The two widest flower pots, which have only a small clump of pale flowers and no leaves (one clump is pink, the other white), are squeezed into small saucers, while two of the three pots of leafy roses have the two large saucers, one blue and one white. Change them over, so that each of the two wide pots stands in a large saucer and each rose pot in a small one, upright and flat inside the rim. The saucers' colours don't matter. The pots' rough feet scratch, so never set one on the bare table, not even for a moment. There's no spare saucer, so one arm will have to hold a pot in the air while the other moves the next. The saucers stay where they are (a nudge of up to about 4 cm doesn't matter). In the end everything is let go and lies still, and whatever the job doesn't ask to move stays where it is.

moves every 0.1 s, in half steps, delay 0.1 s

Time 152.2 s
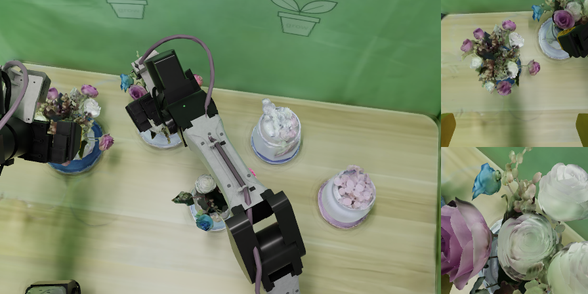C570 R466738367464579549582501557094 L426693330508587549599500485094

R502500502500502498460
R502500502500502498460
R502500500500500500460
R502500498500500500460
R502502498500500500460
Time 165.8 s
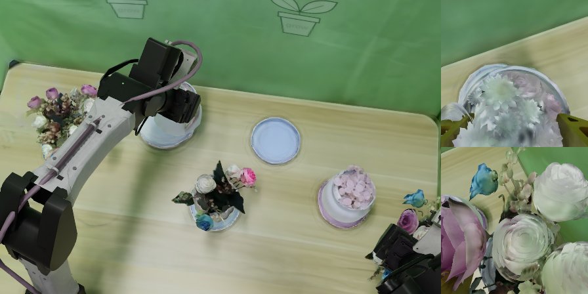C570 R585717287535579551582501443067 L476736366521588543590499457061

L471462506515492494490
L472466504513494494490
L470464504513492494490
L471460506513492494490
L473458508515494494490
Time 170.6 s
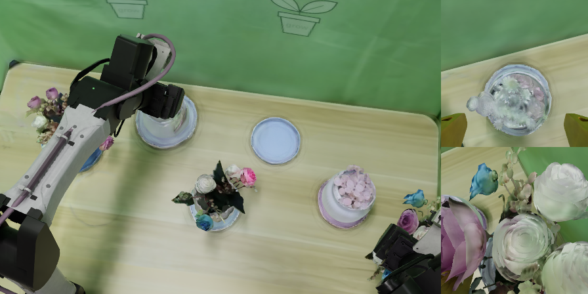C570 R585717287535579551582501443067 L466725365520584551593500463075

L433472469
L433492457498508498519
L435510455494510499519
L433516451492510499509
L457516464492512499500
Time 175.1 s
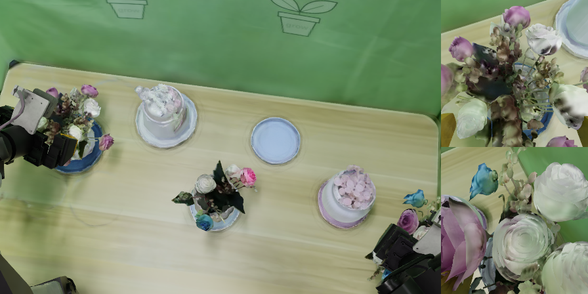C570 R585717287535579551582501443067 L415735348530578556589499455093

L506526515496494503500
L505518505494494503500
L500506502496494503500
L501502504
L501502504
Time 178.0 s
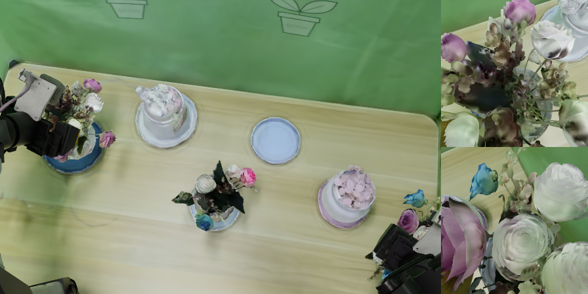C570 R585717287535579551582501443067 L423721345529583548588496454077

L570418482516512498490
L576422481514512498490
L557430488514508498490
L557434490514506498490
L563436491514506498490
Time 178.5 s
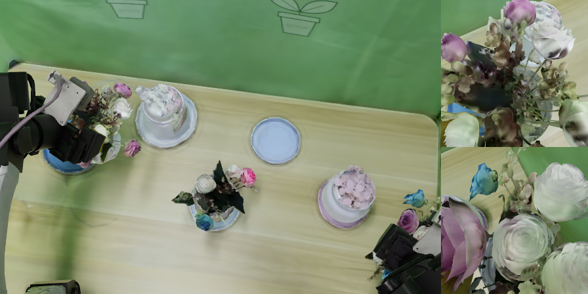C570 R585717287535579551582501443067 L437715341534582546583496445077

L579436489512510498490
L559438492514506496490
L558442496514506496490
L564448499512506496490
L581446501514508496490
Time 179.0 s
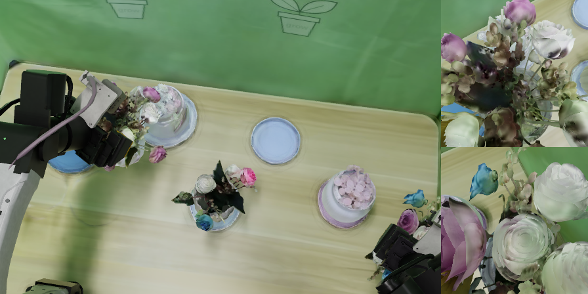C570 R585717287535579551582501443067 L451712339537583543579497438077

L561450506511504494490
L558460512509504495490
L565466517510504497490
L583466517509508495490
L562464513509504495490
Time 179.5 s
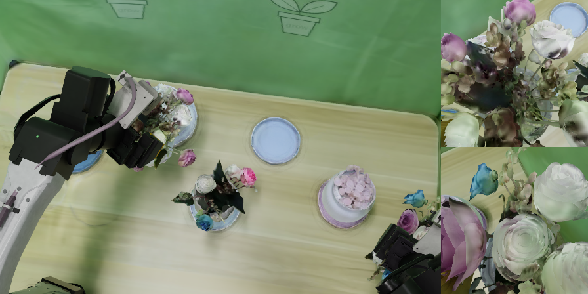C570 R585717287535579551582501443067 L466710338540582541573498432077

L561464516509504495490
L566464521511504494490
L584468525511508494490
L563468517509504495490
L561472520509504495490
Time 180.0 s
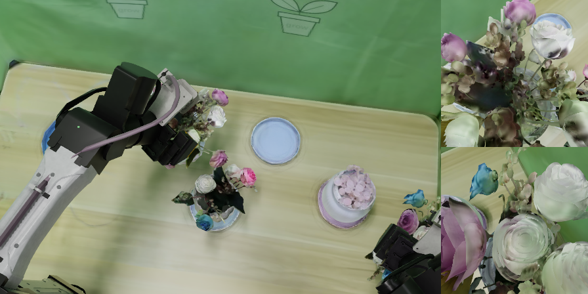C570 R585717287535579551582501443067 L481712340543582538568498427077

L566470525509504493490
L583470529511508492490
L564472521509506493490
L564474521509506493490
L568474527509506493490
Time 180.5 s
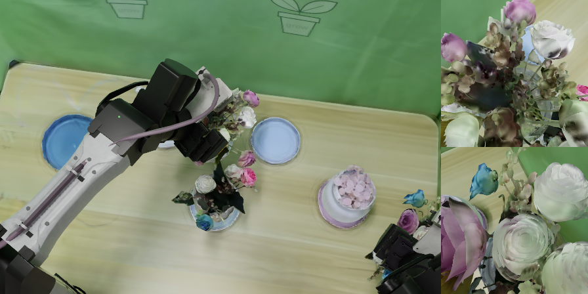C570 R585717287535579551582501443067 L494715342544583535564498423077

L585476531511508492490
L566476523509506493490
L564480523509504493490
L567480529509504493490
L581484533511506490490
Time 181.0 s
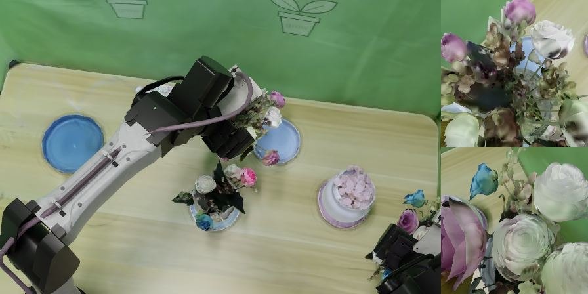C570 R585717287535579551582501443067 L508719345546583533560498420077

L564482525509506493490
L560490524507506493490
L560490526509504493490
L562492526509506491490
L557494520507506493490
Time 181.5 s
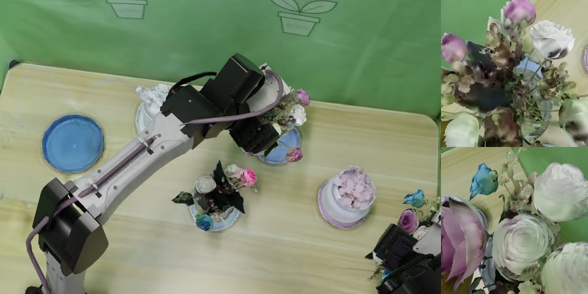C570 R585717287535579551582501443067 L520725349548582531556499417077

L541482517507504493490
L531478516509502491490
L527474516510502488490
L524478515509502491490
L519490507505502495490
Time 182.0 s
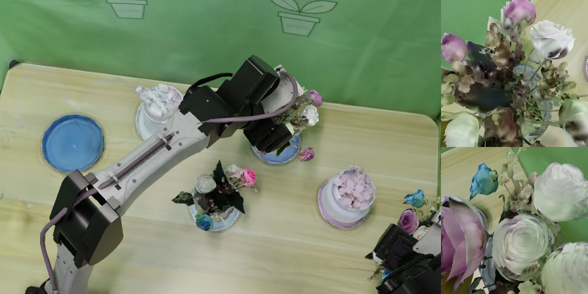C570 R585717287535579551582501443067 L526729352550581531554499416077

L517496508503502495490
L519492507505502495490
L517492508505502493490
L515494506505502495490
L511494505
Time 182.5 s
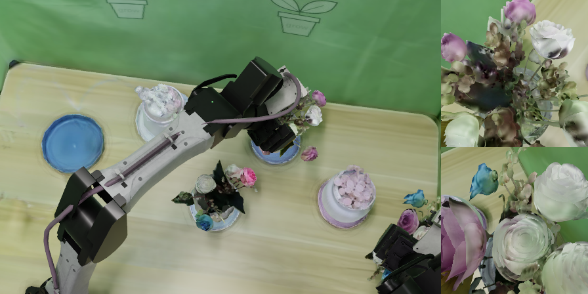C570 R585717287535579551582501443067 L528731353550580531553499416077

L506496501
L506494501
L506490501
L506488501
L506488501
L506490503
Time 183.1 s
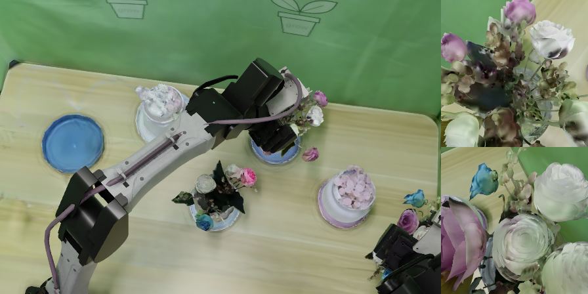C570 R585717287535579551582501443067 L529732352551580531553499415077

L505490503
L503490504
L503490504
L503490504
L503490504
L503492504
L503492504
L502492502
L502494502
L500496502
hold
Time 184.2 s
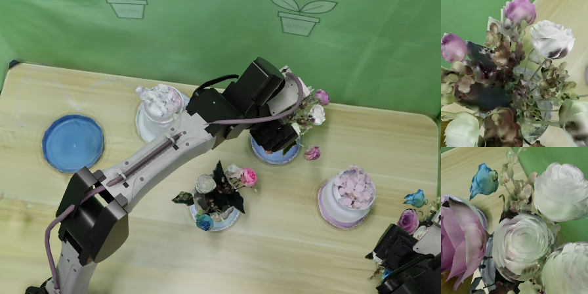C570 R585717287535579551582501443067 L530731353551580532553500415077

hold
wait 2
L497518496
L497536490
L492540487
L485540480491500507490
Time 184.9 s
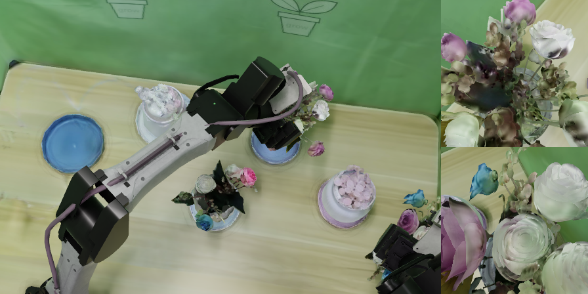C570 R585717287535579551582501443067 L531732354554577534553501415077

L488516484495500505490
L490510487
L490510487
L490510487
L490518487
L492520489
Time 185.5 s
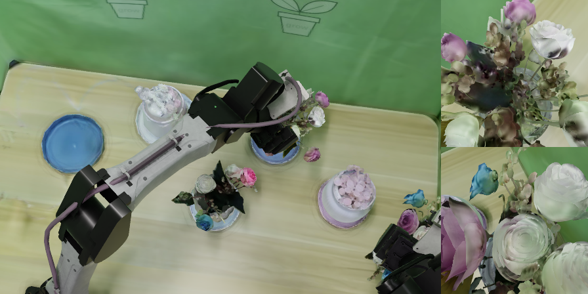C570 R585717287535579551582501443067 L530736353552579532553500415077

L497514494
L502506498
L500504500
L498506498
L495506497500500500519
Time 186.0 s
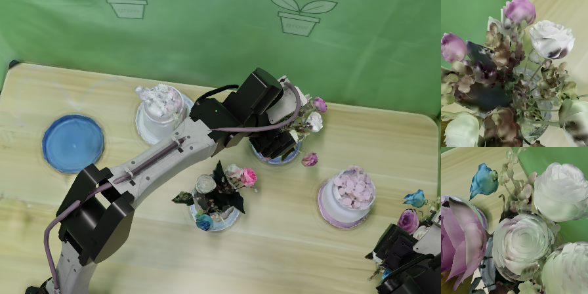C570 R585717287535579551582501443067 L530739352552580532553500415077

L495506495500500500519
L495506495498500500516
L493506493
L493502493
L493504495
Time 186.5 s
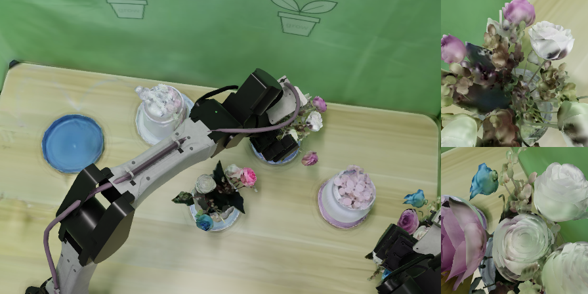C570 R585717287535579551582501443067 L530739352552579532553500415093

L495502495
L497502496
L502476502502500498500
L509452507505500495500
L512424510507500493500
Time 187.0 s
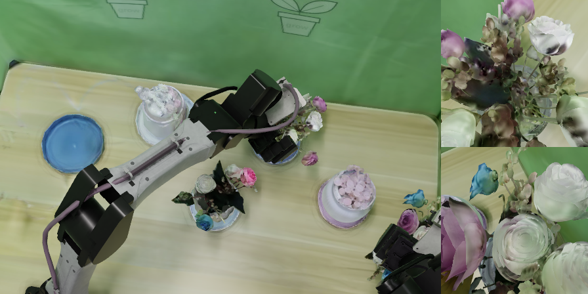C570 R585717287535579551582501443067 L529740352551580531553500415093

L519398518510500488500
L514394512509500491500
L505404505503500495500
L516428502502502498500
L533446503502506498500
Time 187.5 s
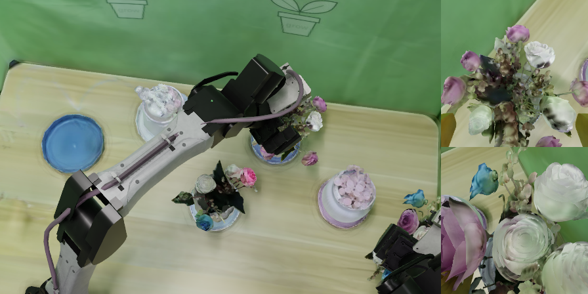C570 R585717287535579551582501443067 L529724352552579532553500415093

L560478494502512498500
L582514482498518500500
L580538479496518503500
L574544463496518501487
L566538452498516500487
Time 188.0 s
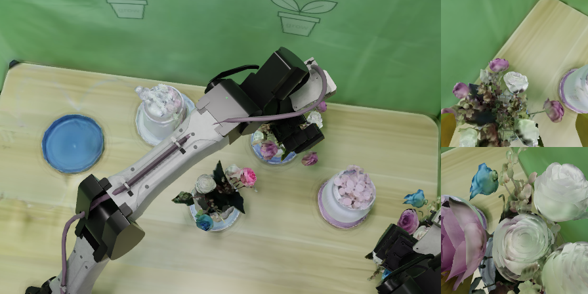C570 R585717287535579551582501443067 L540716348557577530547500411090

L563534445500516498493
L555544434498514500500
L542552427496510503500
L530536427498506500500
L522514428
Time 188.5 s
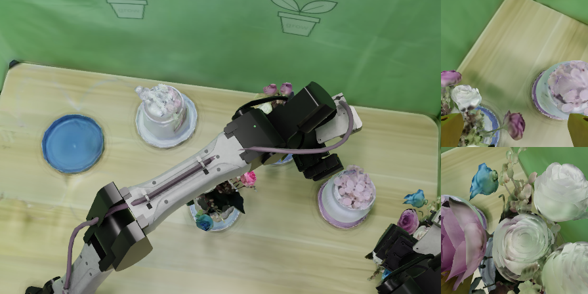C570 R585717287535579551582501443067 L552724334560577522536499407081

L517500437503498494500
L513502448503498495500
L507510461
L503514479
L504516487502494500500
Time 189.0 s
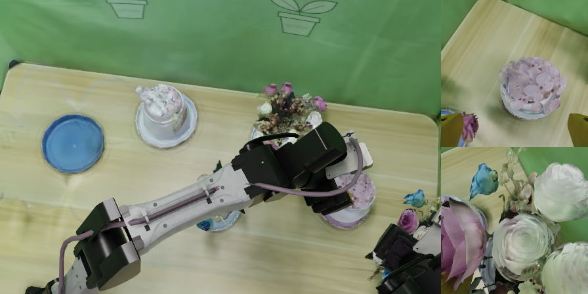C570 R585717287535579551582501443067 L555725320563575520532498405081

L505514491504494499500
L505512489
L505510489
L505508491
L503508494
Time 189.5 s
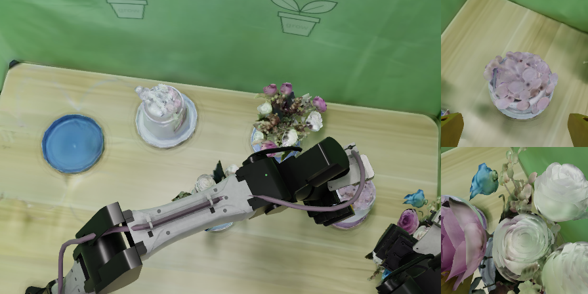C570 R585717287535579551582501443067 L556728316563575521533499406081

L503508495
L503506495
L502504500
L503500504
L501498506
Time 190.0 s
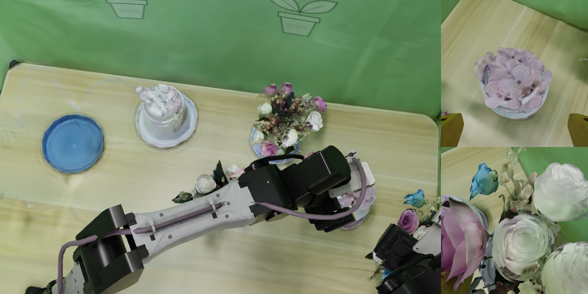C570 R585717287535579551582501443067 L557730314563575521533499406081

L501496506
L501496506
L501496506
L501496506
L501498504
hold
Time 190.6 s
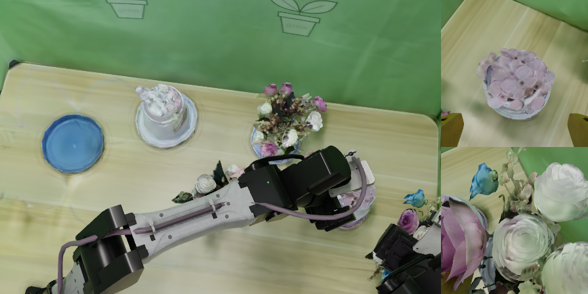C570 R585717287535579551582501443067 L557730315563574523534500406081

hold
hold
hold
L519514503
L535530507
L550552513
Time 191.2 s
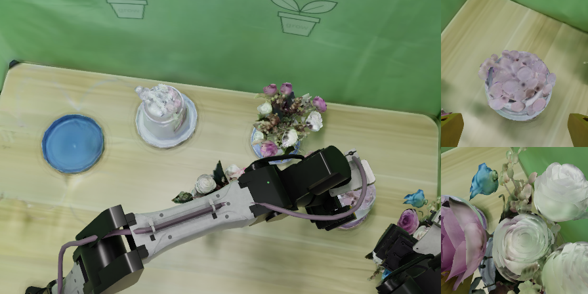C570 R585717287535579551582501443067 L558729315564574524535500406081

L561578520
L551590519497500506500
L541580517497500506500
L526552511
L519528507
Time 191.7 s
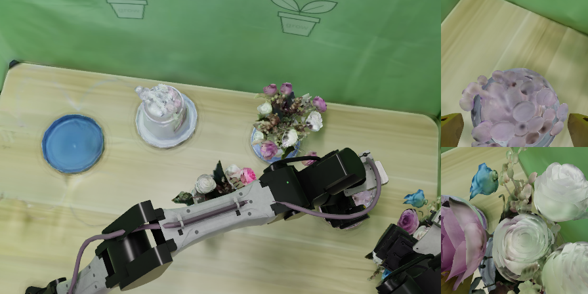C570 R585717287535579551582501443067 L566738317564573523535500406081

L513522506
L511526505
L509530505
L509530505
L506528503
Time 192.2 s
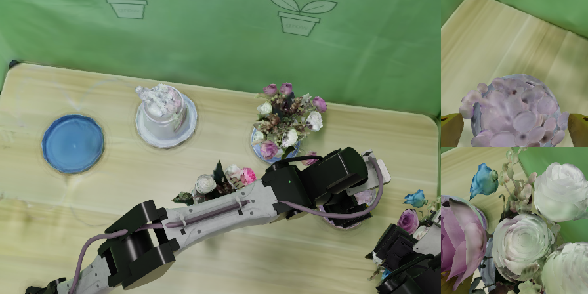C570 R585717287535579551582501443067 L567738318565573524535500406081

L504520501
L502508502498500500460
L502500502500500500460
L500498500500500500460
L500498502500500500460
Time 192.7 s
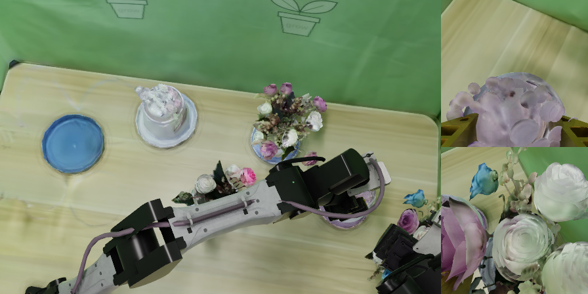C570 R585717287535579551582501443067 L568742318563574523534500406052

L506482503501500496460
L511466507503500492460
L515442508505500489490
L519420507506500485490
L517404508506500485490
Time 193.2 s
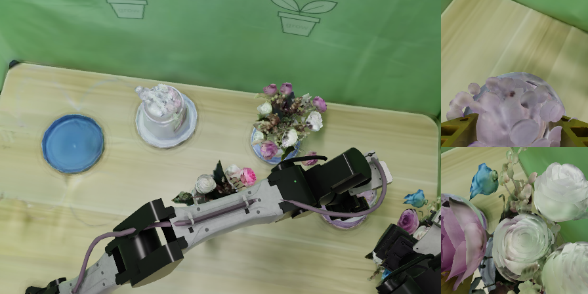C570 R585717287535579551582501443067 L569741318563574523535500406052

L511396505506500485490
L502402502503500490490
L496410501501500494490
L492410499501498496490
L490410501501498496490
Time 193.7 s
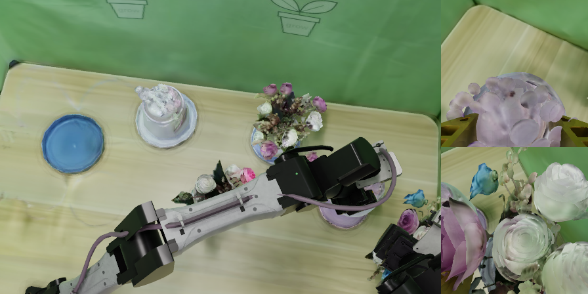C570 R585717287535579551582501443067 L569728318563574523535500406052

L474408504501494496490
L462402505501488496490
L465414507503488494490
L461400511507486489490
L449388513506484487490
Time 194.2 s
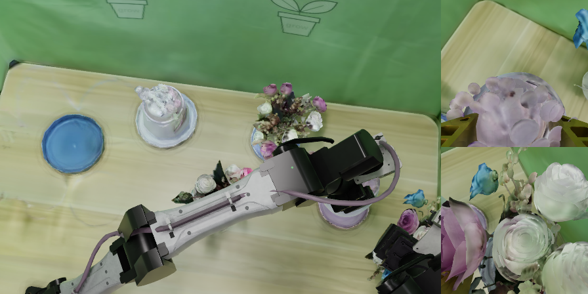C570 R585717287535579551582501443067 L564720317558578523538499407052

L435364515508480485490
L450360517509484479490
L462362519513486476490
R493502511500496500490 L446368522511484478490
R487506524500490500490 L426376522510480482490
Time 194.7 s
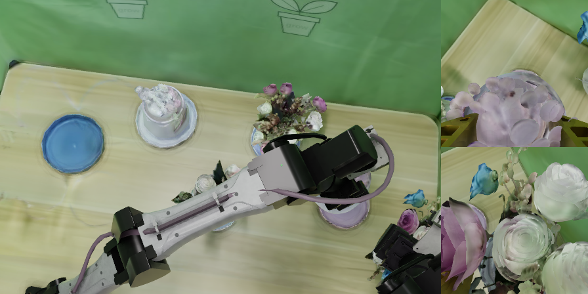C570 R585717287535579551582501443067 L558713318555579527544500410052

R482508533500488500490 L409372527508476485490
R487510526498492502490 L420388523508478487490
R482514531497490505490 L417400526508478487490
R478514542496488503490 L415410526509476489490
R471510555498484502490 L401414526507474491490
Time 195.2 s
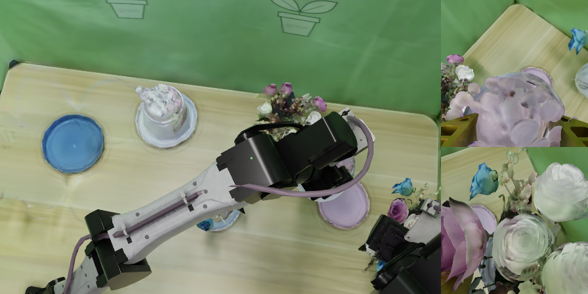C570 R582717293530578554587501451067 L547702320553578534554500416052

R481508539498490502490 L415420524509476489490
R480506543498490502490 L411424525509476489490
R476502556500484500490 L404430523507474491490
R467498569500478500490 L395432527507472491490
R479494551502486500490 L411438525507476491490
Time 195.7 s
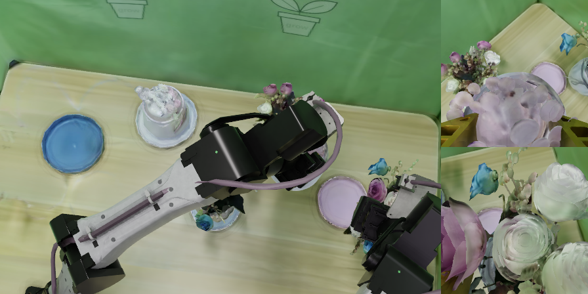C570 R575720304521580557593501464067 L533695324549577541564500423052

R481494553504488497490 L406440523509476493490
R478500560503486495490 L402448522507476493490
R471510569502480498490 L390452523507474493490
R481508549502486498490 L408454521507478493490
R490514532502492498490 L408454521509476493490
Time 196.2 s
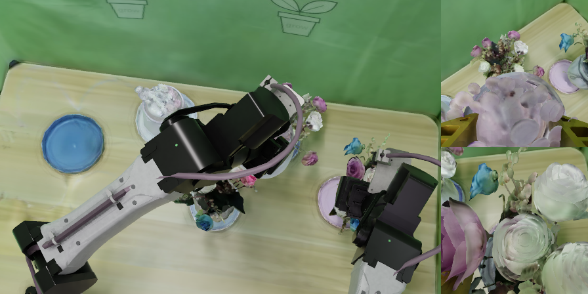C570 R569723315513580559597501477067 L519691329543577547574500433052

R495524521 L404462520507476495490
R492544517500496500490 L390468523507474495490
R490552503494496503490 L408466519509478495490
R492542497490498503490 L409468517509478495490
R494524497 L407472517509478493490
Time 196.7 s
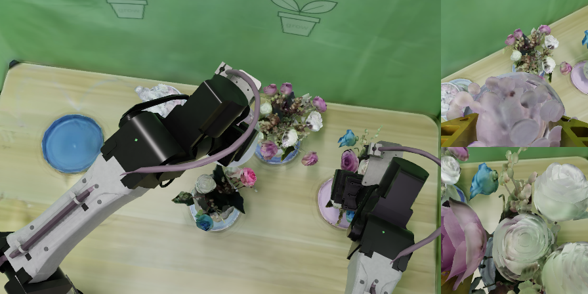C570 R568727320512578562598501480067 L504690333536577553582501443052

R496516499 L394478521507474495490
R496514499 L413476516509478495490
R496514499 L417478514509480495490
R496514499 L411484512509480495490
R498512498 L395490517507476495490
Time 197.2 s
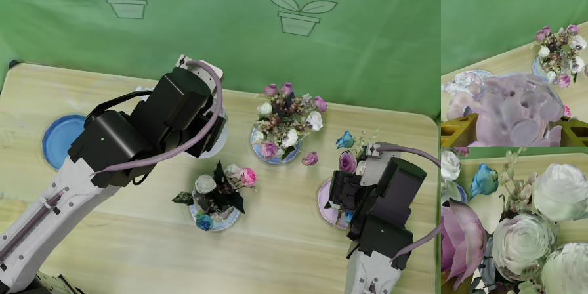C570 R567728320511579561598501481067 L490690338529576557589501454052

R500506500 L419486509507482495490
L422488509509484495490
L420494509509484495490
L403502512506480497490
L424496505506486497490
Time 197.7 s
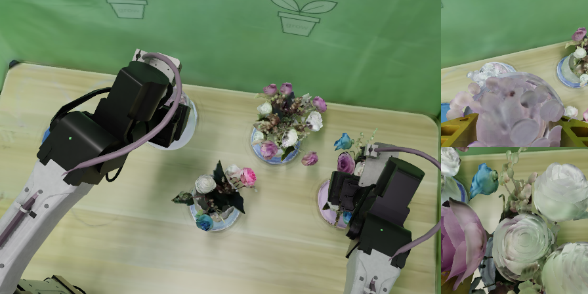C570 R567729319510579560598501481067 L474693342521576562595500467052

L430498504508490497490
L428502504510490497490
L412510504508486499490
L431502500506490499490
L435506499506492499490
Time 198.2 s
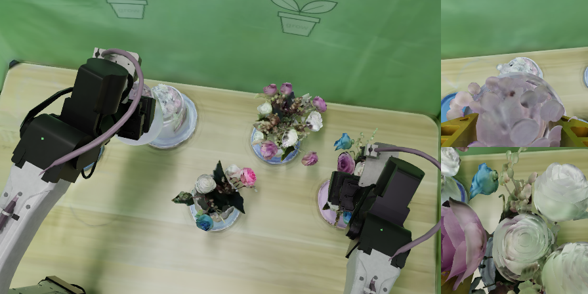C570 R567729319510579560598501481067 L459697346513576564598500480052

L432510503508490499490
L418520503508488499490
L435510499508492501490
L439512496506494501490
L437516499508492499490
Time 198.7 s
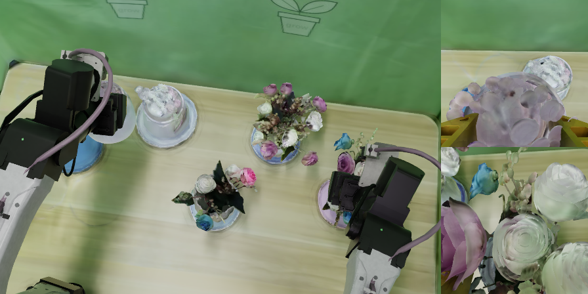C570 R567729319510579560598501481067 L445703349506576565600500490052

L423524501508488499490
L441516496506492501490
L447520495506494501490
L445524498508496499490
L433536497506492499490
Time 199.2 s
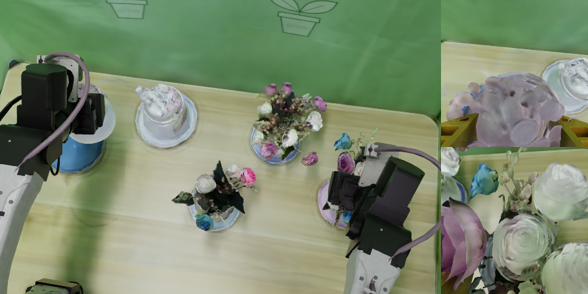C570 R567729320510579560598501481067 L433710352501575566600500500052

L449526493504496501490
L457528494506496501490
L461532497508498501490
L459540494506496501490
L462536489
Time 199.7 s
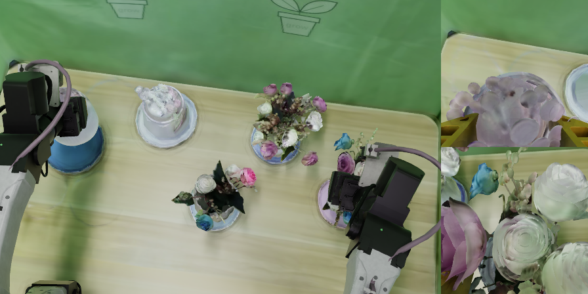C570 R567729320510579560598501481067 L422720353495575566600500508052

L477518491
L485514492506502499490
L491514493506502499490
L491518491
L491516491
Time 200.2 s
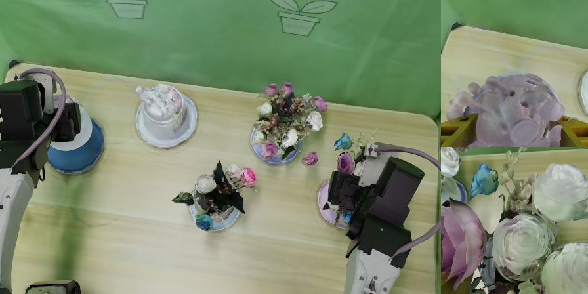C570 R567729320510579560598501481067 L418726353493575566599500510052

L491514493
L493514493
L493516493
L493516493
L493510493
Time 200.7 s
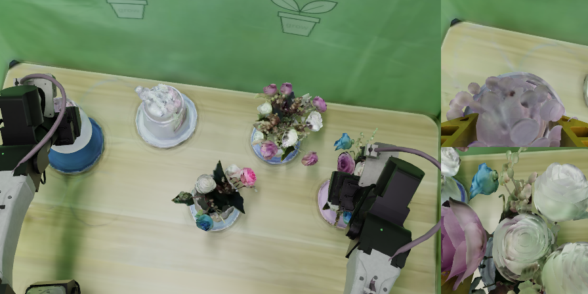C570 R567729320510579560598501481067 L417730353493575566599499511052

L495506493
L495504493
L497502494
L497502494
L497498494
